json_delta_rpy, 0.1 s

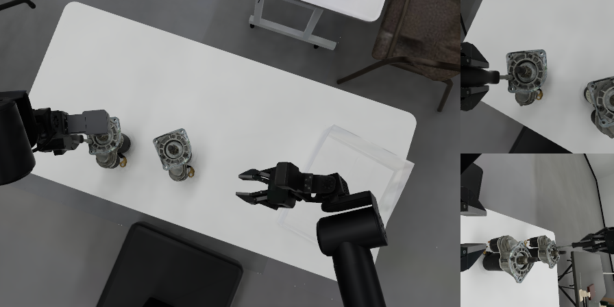R 452 -121 285, -26 82 -50, 96 21 -17, 35. L 412 298 300, 2 7 -100, -88 -47 -5, 23. Camera 430 -98 1156, 9 4 -99, 36 -93 0

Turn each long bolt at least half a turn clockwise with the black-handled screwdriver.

{"right": {"grip": 0.33}, "left": {"position": {"x": 0.0, "y": 0.5, "z": -1.1}, "rotation": {"roll": 0.0, "pitch": 0.0, "yaw": -0.1}, "grip": 0.00}}
